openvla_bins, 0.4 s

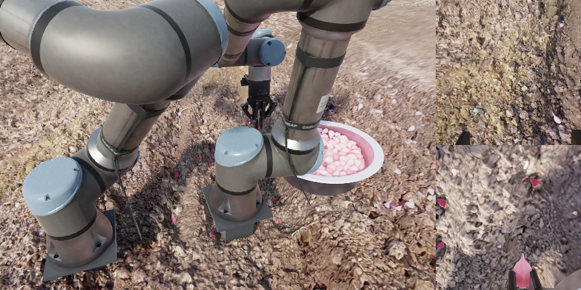R 148 -72 1021, 4 91 42, 98 -13 16, 15. L -516 -285 732, -14 42 90, 95 -20 24, 88. Camera 753, 0 -79 -61

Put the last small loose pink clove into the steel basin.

200 142 101 131 135 160 1 128 128 128 128 128 128 255
